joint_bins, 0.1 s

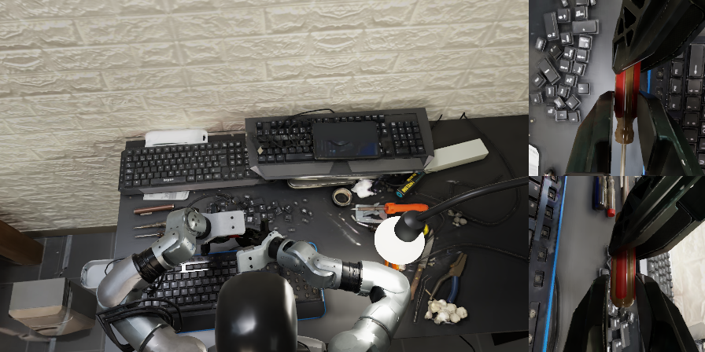R joints -66 -44 58 -28 3 33 19, 295 61 95, 46 77 -45, 65 5 76, 17. L joints -84 65 -52 -20 -26 62 -63, 297 92 98, 19 -40 -90, -98 -8 -17, 15. Camera -49 -10 1014, 48 1 -88, -2 -100 -2

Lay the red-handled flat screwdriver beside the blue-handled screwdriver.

127 128 128 127 128 132 128 85 128 128 127 128 129 129 127 0
